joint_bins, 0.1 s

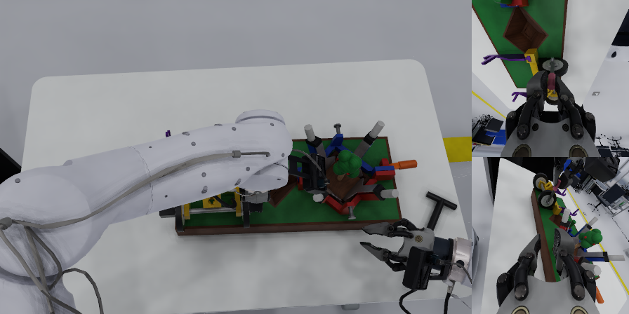R joints 6 -25 -67 -104 -53 11 -50, 331 -184 158, 37 91 -18, 85 -26 45, 22. L joints -18 -82 35 -85 -5 -23 -57, 419 18 173, 5 -2 -100, -100 6 -5, 13. Camera 139 72 1019, 39 -2 -92, -6 -100 0

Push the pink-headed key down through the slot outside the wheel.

128 128 128 128 128 128 128 53 128 128 128 128 128 128 128 0
